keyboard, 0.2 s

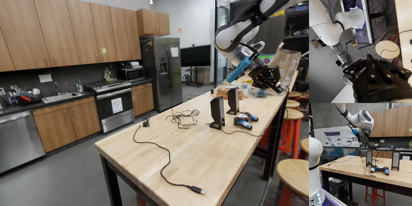R 487 169 592, 53 67 -51, -13 66 74, 7. Camera 399, -2 30 95, 100 8 0

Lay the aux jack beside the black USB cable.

> a40 f23 s15 q12 j3 x7
